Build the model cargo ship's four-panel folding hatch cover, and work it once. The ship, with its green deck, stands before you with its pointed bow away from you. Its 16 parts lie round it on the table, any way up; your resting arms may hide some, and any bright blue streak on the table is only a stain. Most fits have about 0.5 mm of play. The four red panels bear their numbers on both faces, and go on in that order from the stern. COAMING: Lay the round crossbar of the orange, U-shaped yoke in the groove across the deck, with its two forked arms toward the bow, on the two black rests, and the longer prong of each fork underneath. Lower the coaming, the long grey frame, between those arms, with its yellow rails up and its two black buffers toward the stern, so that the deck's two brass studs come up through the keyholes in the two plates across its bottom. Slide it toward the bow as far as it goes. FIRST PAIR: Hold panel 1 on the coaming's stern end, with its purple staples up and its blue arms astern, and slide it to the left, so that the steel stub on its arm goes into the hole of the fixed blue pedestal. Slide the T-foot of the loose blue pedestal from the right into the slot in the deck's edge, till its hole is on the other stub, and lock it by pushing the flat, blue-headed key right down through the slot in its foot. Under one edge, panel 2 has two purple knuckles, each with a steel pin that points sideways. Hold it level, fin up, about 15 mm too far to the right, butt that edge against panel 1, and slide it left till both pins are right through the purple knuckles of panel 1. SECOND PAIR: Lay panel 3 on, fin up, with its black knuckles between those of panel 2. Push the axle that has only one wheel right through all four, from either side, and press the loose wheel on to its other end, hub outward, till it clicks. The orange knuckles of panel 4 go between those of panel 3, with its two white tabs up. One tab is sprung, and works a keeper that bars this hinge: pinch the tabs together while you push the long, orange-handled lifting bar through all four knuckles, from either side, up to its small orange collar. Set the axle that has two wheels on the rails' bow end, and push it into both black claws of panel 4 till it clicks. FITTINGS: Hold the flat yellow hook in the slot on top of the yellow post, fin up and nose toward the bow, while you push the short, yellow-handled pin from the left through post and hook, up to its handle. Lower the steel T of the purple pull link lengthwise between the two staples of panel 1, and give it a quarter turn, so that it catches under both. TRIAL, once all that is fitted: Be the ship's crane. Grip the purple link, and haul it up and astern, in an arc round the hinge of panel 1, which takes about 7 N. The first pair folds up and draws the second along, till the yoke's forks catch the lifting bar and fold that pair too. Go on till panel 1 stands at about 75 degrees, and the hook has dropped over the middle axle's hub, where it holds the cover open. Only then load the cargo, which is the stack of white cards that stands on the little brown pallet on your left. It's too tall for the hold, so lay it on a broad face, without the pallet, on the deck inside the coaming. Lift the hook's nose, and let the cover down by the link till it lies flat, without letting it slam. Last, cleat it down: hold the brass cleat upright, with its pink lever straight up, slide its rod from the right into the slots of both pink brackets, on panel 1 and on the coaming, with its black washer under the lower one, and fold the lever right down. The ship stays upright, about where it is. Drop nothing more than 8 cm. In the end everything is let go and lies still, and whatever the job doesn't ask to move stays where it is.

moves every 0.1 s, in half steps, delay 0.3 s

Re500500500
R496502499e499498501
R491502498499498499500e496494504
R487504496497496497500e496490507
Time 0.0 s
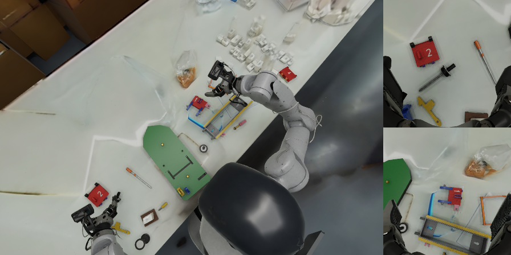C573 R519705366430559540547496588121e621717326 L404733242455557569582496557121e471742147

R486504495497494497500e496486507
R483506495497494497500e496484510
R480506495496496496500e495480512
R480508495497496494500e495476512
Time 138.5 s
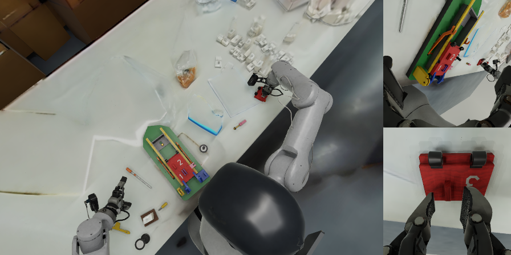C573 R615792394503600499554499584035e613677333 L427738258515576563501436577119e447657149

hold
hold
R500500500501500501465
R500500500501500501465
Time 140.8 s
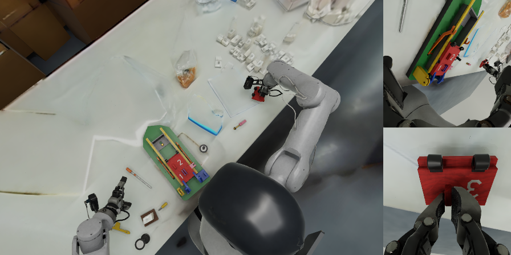C573 R605782388504600500533498594008e612665330 L427738258515576563501436577119e447657149

R369468427500434503493
R369472427499434501493
R371474428499432501493
R372478426500432500493
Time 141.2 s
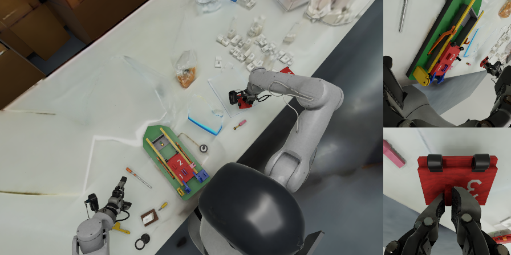C573 R580776375503600502487499599008e607656327 L427738258515576563501436577119e447657149

R372482424500434500493
R372484424497432500493
R373484422497432500493
R372486424500432500493
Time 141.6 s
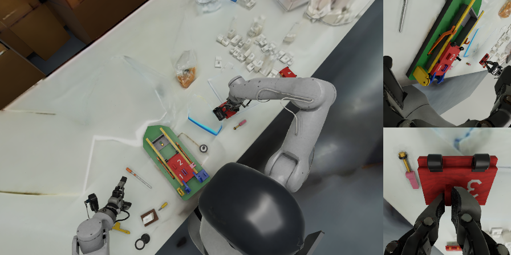C573 R553771362502600503443498582008e598652327 L427738258515576563501436577119e447657149

R372488424500432500493e398492488
R372490424499432499493e390494481
R375490426501432499493
R372494424500432500493
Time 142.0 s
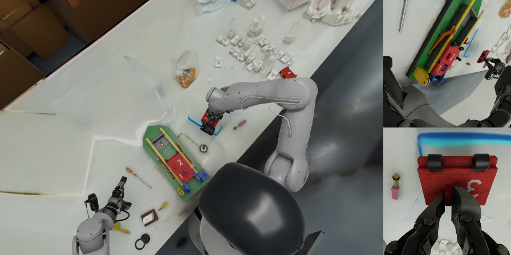C573 R527768348500600502411499546008e584652327 L427738258515576563501436577119e447657149

R373496422500434500493e391512462
R371500422500434500493e382510446
R371500425501432499493
R375504423500434500493
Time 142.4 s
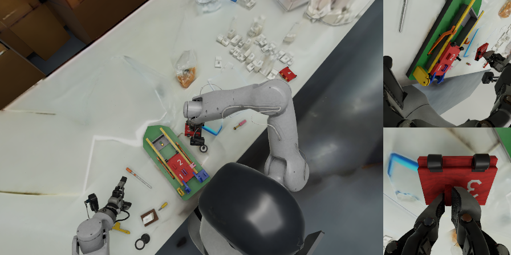C573 R500766333499600502400499500008e564653324 L427738258515576563501436577119e447657149

R378506423500438500493e394528417
R407522439500454500493e412530422
R433538463504466501493
R471544484501484499493
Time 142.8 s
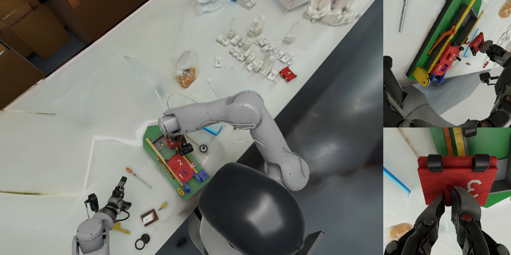C573 R474766318498600500411498454008e544657313 L427738258515576563501436577119e447657149

R491540492
R500524497
R500508497
hold
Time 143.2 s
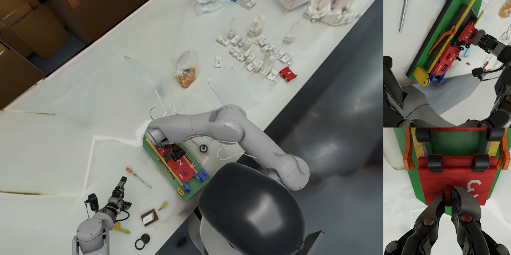C573 R462772311498600500422498437008e532663304 L427738258515576563501436577119e447657149

hold
R500506497
R498510496
R500510494
R500510494497500497493
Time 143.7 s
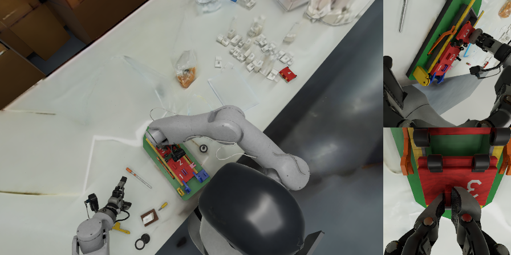C573 R463774311498600500422499437008e531665304 L427738258515576563501436577119e447657149

R500510494
R500510494
R501506496
R504502493
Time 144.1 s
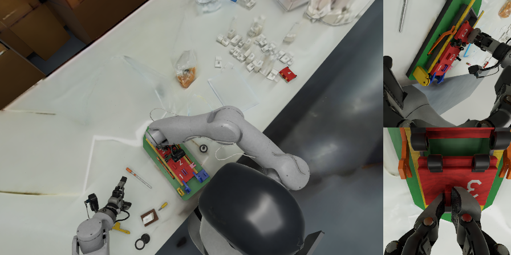C573 R463776310499600499422499437008e530666304 L427738258515576563501436577119e447657149

R505502491
R502500491
R505500491
R507500490
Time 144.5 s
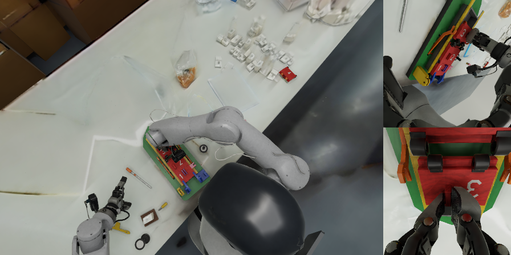C573 R463777310499600500422499437008e530667304 L427738258515576563501436577119e447657149

R507500490
R507500490
R507500490
R507500490
